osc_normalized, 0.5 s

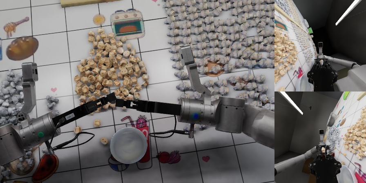R 350 75 148, 25 96 8, 33 -1 -94, 12. L 364 99 152, 26 -96 10, -32 1 95, 20. Camera 118 75 894, 32 -5 -95, -16 -99 0

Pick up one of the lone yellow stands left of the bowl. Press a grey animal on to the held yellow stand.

[-0.002, -0.003, -0.003, 0.000, 0.000, 0.000, 1.00, -0.015, 0.087, -0.008, 0.000, 0.000, 0.000, 0.41]
